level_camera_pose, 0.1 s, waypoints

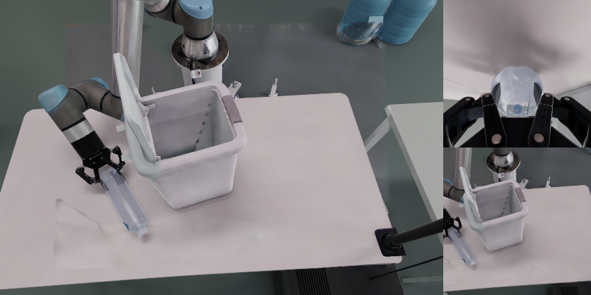R -339 828 313, 41 71 -57, 82 0 57, 53. Camera 858, 0 89 47, 100 1 0
R415707328541571443582500557053

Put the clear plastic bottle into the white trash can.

R415701328541571442582500558012
